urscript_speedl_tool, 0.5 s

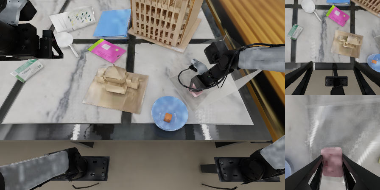R 255 528 343, -25 96 14, 87 16 46, 44. L -279 250 269, 1 89 45, 100 -2 3, 98. Camera 556, 0 87 50, 100 0 0

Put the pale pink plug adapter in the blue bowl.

speedl(in_tool([0.062, -0.025, -0.181, 0.00, 0.02, 0.00]), a=5) # right
rq_move(159) # right
speedl(in_tool([0.000, 0.000, 0.000, 0.00, 0.00, 0.00]), a=5) # left
rq_move(0) # left
